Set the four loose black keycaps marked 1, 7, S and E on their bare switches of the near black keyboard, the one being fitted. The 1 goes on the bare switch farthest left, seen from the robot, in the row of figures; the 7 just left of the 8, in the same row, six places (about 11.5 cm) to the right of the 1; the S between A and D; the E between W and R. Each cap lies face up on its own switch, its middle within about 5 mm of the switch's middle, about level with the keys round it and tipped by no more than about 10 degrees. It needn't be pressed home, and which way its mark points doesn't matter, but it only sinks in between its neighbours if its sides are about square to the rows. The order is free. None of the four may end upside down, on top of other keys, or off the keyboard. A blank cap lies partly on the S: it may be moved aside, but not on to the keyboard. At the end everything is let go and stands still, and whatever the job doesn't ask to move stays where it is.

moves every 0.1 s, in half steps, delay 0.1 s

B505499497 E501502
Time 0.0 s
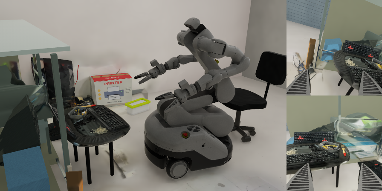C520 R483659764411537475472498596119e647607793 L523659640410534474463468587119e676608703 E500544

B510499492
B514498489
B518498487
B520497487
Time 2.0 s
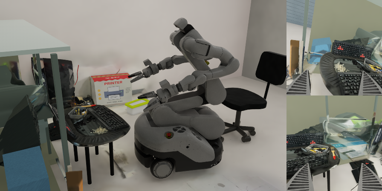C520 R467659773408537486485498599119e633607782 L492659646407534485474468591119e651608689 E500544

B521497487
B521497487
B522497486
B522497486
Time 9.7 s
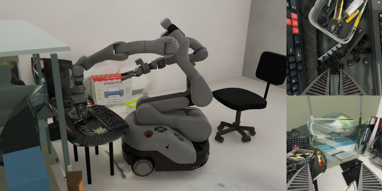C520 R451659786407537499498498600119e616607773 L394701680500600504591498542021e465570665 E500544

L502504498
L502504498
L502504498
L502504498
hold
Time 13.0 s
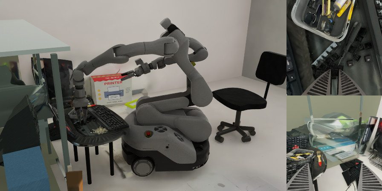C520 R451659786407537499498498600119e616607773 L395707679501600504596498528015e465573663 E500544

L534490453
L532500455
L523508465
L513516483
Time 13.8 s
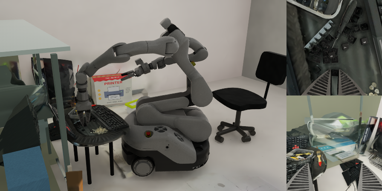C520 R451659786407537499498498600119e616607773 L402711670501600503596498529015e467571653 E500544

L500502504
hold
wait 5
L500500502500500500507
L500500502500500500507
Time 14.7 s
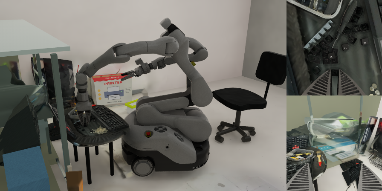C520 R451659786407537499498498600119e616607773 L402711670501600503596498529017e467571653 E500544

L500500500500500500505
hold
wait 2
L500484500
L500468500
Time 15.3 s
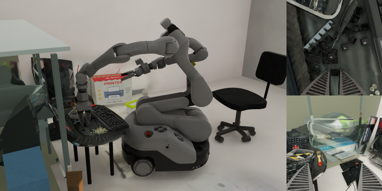C520 R451659786407537499498498600119e616607773 L402710671501600504596498528020e467570653 E500544

L492456512500488500500
L485454525500476500500
L476470537500466500500
L472488539498460500500
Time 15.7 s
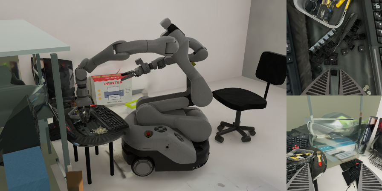C520 R451659786407537499498498600119e616607773 L399702675500600505591498542020e466568656 E500544

L485504529498470500500
L495508522498482500500
L498504510498490500500
L500502504
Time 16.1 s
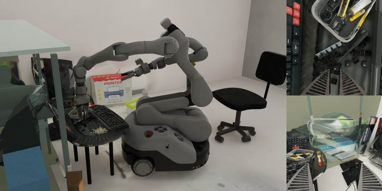C520 R451659786407537499498498600119e616607773 L396703680500600503583499555020e465571664 E500544

hold
hold
hold
L502508502
L500516502502496498500
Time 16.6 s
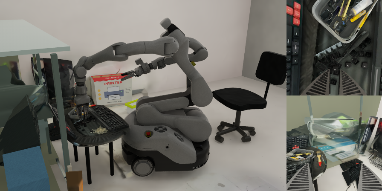C520 R451659786407537499498498600119e616607773 L396704680499600503583499556020e465572665 E500544

L500514500
L500514502
L498516502
L496512502
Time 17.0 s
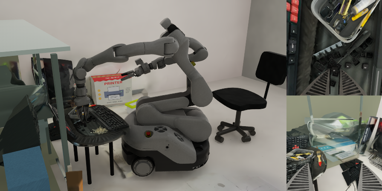C520 R451659786407537499498498600119e616607773 L396706680500600504581497558020e465574666 E500544

L498510502
L498512500
L496510498
L494508498
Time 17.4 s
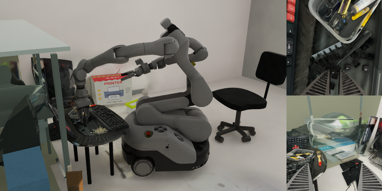C520 R451659786407537499498498600119e616607773 L397709680501600504581497558020e465576667 E500544

L496508498
L498508498498502502496
L496506498
L500504500500502500491
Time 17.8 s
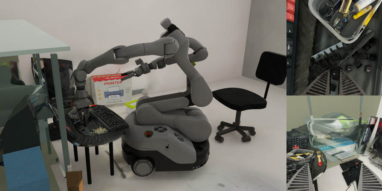C520 R451659786407537499498498600119e616607773 L396710680500600504582498558018e465576667 E500544

L500502500500500500493
hold
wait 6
L498490498500502500500
L498478498500506500500
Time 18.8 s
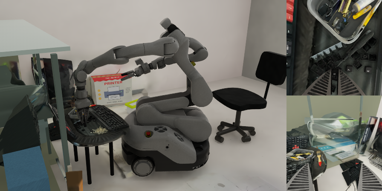C520 R451659786407537499498498600119e616607773 L396710680500600504582498557013e465575666 E500544

L508460498500522500500
L518450495500538500500
L552462490500556500500
L582480489500568502500
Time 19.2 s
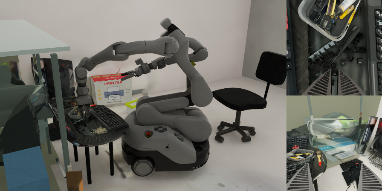C520 R451659786407537499498498600119e616607773 L403703680501600503594498535013e467567656 E500544

L604490490502572500500
L610490490502572500500e540450406
L612490493502572500500e541458416
L622496491502572498500
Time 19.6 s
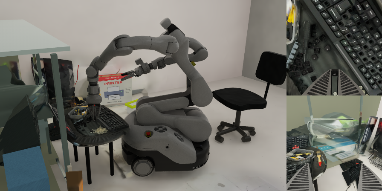C520 R451659786407537499498498600119e616607773 L425702678502600502598499482013e473556640 E500544

L620496495502572498500
L612492499502568498500
L594492500502560498500
L578494499502552498500e527482471
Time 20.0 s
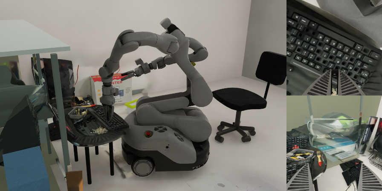C520 R451659786407537499498498600119e616607773 L448702676503600501579498438013e480550631 E500544

L556498498502538498500e519492479
L544504496500526498500
L524508497500522500500
L516514499500520498500
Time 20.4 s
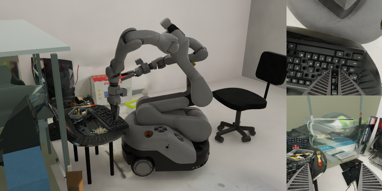C520 R451659786407537499498498600119e616607773 L456703675503600501563499422013e482548628 E500544

L512516496500516498500
L510516494500514498500
L510514494498508498500
L510512494
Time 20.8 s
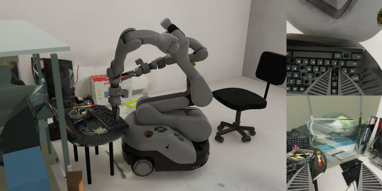C520 R451659786407537499498498600119e616607773 L457705675503600501555499417013e481548629 E500544

L508508492
L504506492
L504504494
L504504492
L504504492
L504504492
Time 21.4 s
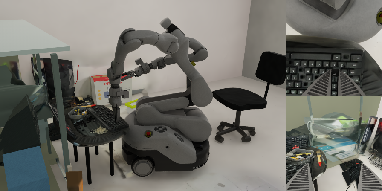C520 R451659786407537499498498600119e616607773 L457705675503600501555499416013e481549630 E500544

L502502494
hold
hold
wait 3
L498500500500500500509
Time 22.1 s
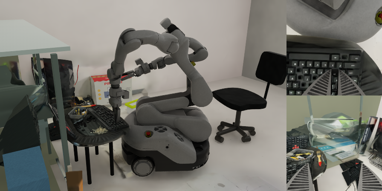C520 R451659786407537499498498600119e616607773 L458706674504600500555498416013e481549630 E500544

L498500500500500500509
L500500500500500500506
hold
hold
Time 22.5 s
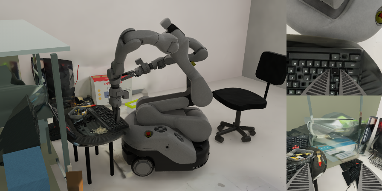C520 R451659786407537499498498600119e616607773 L458706674503600500555498417020e481549630 E500544

hold
L500486500
L500472502
L464476511502502498500
L429488519502504498500
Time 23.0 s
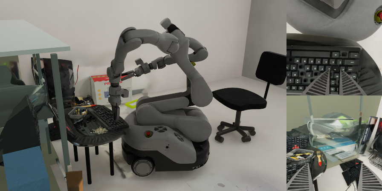C520 R451659786407537499498498600119e616607773 L455702674504600500555498416020e480548631 E500544

L393500528502506500500
L387510531500508498500
L381514533500508496500
L384516535500508496500e453568566
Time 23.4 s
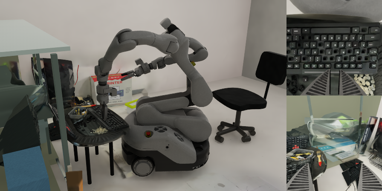C520 R451659786407537499498498600119e616607773 L430702678503600500551498414020e474553641 E500544

L395516534502508498500e461572564
L413520526502508496500
L431514525500506496500
L449512528502504498500
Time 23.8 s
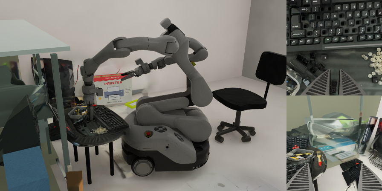C520 R451659786407537499498498600119e616607773 L409704682503600499548498412020e467564654 E500544

L473510525
L489506520
L499502516
L503500514
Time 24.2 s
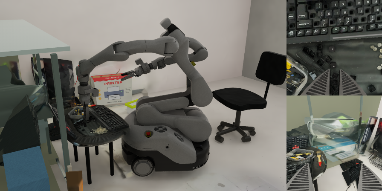C520 R451659786407537499498498600119e616607773 L404705683503600499547498412020e466570661 E500544

L505500514
L505500514
L505500514
L504500508
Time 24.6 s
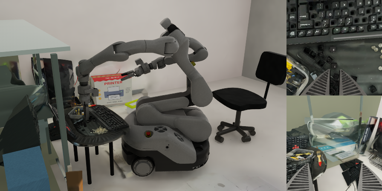C520 R451659786407537499498498600119e616607773 L404705684503600500547498412020e466571661 E500544

L502500504
hold
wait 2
L500508502
L502516502
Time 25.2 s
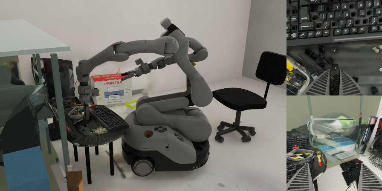C520 R451659786407537499498498600119e616607773 L405705685504600500547498412020e465571661 E500544

L502516502500498500500
L498516498
L496518496
L496514498
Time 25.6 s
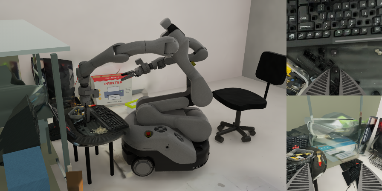C520 R451659786407537499498498600119e616607773 L405708686504600501547499412020e465573662 E500544

L496512496
L496512496
L498512496
L498510496
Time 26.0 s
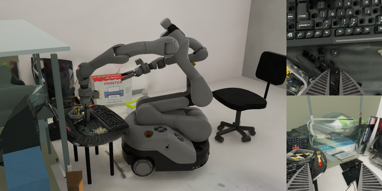C520 R451659786407537499498498600119e616607773 L405710686504600501548499412020e465575663 E500544

L498508496
L500508498
L500506498
L500504496
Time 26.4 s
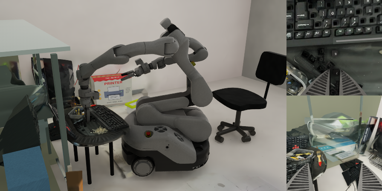C520 R451659786407537499498498600119e616607773 L405711686504600501548499412020e465576663 E500544

L500504496
L498504494498500500490
L496502492498500500490
L498502494498500500495
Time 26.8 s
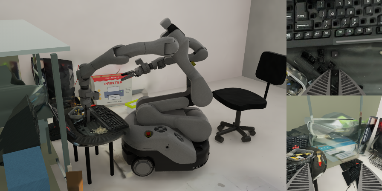C520 R451659786407537499498498600119e616607773 L405711686504600501548499412014e465576663 E500544

hold
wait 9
L500490498
L500476498
L514452499500496502500
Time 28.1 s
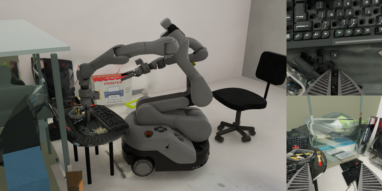C520 R451659786407537499498498600119e616607773 L406711686505600500547498412013e466574662 E500544

L528436499500492502500
L568454493500492502500
L552480490
L572490493500496500500
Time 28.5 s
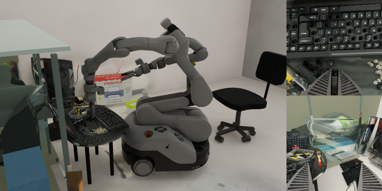C520 R451659786407537499498498600119e616607773 L416703687504600501550499413012e468562652 E500544

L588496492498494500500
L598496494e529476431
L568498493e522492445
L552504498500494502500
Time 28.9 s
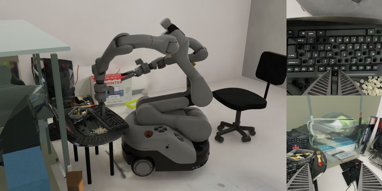C520 R451659786407537499498498600119e616607773 L434702687505600500551498414012e472556642 E500544

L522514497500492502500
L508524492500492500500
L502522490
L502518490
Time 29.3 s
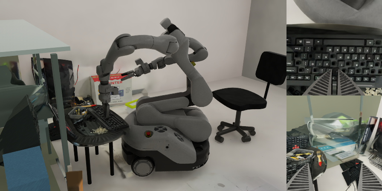C520 R451659786407537499498498600119e616607773 L439704688504600501554499416011e474556638 E500544

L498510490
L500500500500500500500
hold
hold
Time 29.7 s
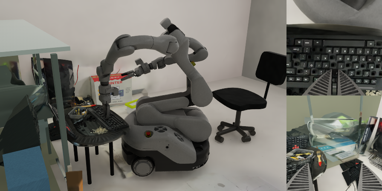C520 R451659786407537499498498600119e616607773 L439705688504600502554499416011e473557638 E500544

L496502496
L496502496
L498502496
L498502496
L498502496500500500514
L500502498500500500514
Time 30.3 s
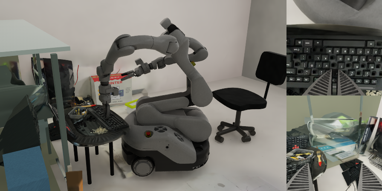C520 R451659786407537499498498600119e616607773 L439705688504600502555499416016e473557638 E500544

L502500498500500500508
L500500500
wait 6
L502502498498500500500
L504504494496498500500
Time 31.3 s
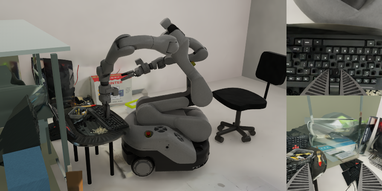C520 R451659786407537499498498600119e616607773 L439705688503600502555499416023e473557638 E500544

L504506492
L508506492
L508506490
L506504488
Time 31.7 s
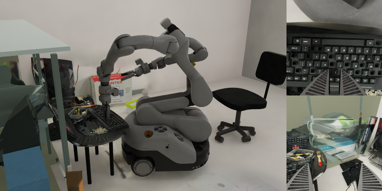C520 R451659786407537499498498600119e616607773 L439706687503600500555498417023e473557638 E500544

L506502490
L504500492
L502500496
hold
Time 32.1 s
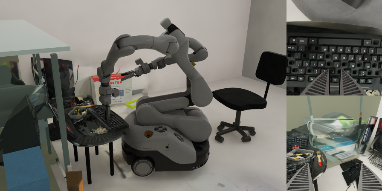C520 R451659786407537499498498600119e616607773 L440706685504600500556498417023e474557637 E500544

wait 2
L502486498
L502474498
L472478509
L441488520
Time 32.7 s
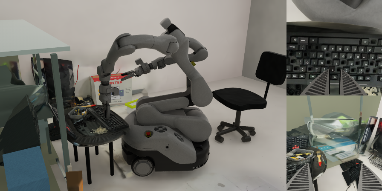C520 R451659786407537499498498600119e616607773 L438703685503600499555497417023e473556639 E500544

L417500531
L417512531
L433514529
L447514528
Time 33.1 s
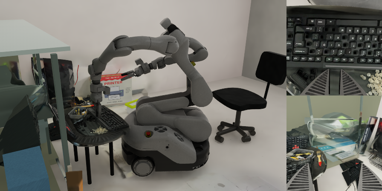C520 R451659786407537499498498600119e616607773 L420704689503600499556498417023e470560647 E500544

L467508523e487532527
L483506517
L496506510
L498500508
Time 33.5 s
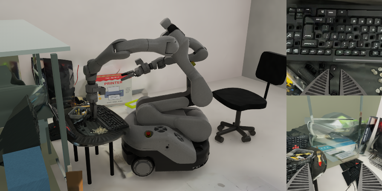C520 R451659786407537499498498600119e616607773 L416705691503600499556498417023e467565651 E500544

L500498508
L500498508
L500498508
L500498508
L500498504
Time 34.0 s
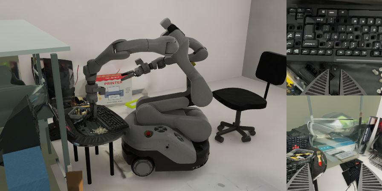C520 R451659786407537499498498600119e616607773 L416705691504600500556498417023e467565652 E500544

hold
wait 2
L500508502
L500516502
L500516502
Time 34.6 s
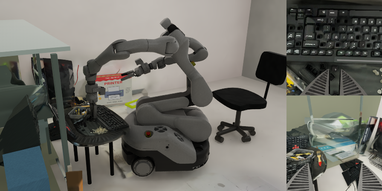C520 R451659786407537499498498600119e616607773 L416706692504600500556498417023e467566652 E500544

L502516502
L500516500
L500514500
L500512500
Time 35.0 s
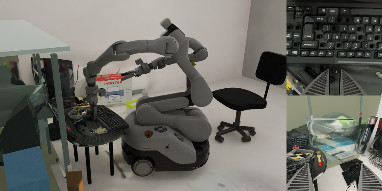C520 R451659786407537499498498600119e616607773 L416709692504600500555498417023e467568653 E500544

L500514498
L500512498
L502512498
L502512498
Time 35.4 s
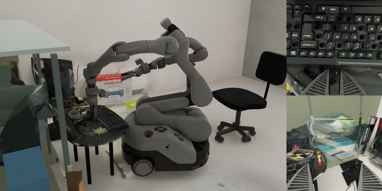C520 R451659786407537499498498600119e616607773 L415710692504600500555498417023e467569654 E500544

L502510496500500500494
L500508496500500500494
L500506496500498500489
L502504496500498500493
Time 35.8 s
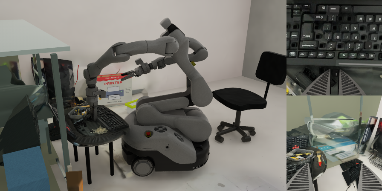C520 R451659786407537499498498600119e616607773 L415711693504600501555498417013e467570654 E500544

L502504496
L500504496
L500504496
L502504496
L502502496
L502504496
L502502496
L502502496
L502504496
L500502496
L500502496
L500502496
L500492496
L500480496
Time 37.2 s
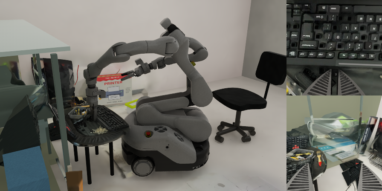C520 R451659786407537499498498600119e616607773 L416711693503600501556499417012e467569653 E500544

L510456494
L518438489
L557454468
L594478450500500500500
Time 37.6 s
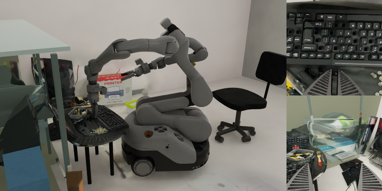C520 R451659786407537499498498600119e616607773 L422703690504600500555498417010e470562646 E500544

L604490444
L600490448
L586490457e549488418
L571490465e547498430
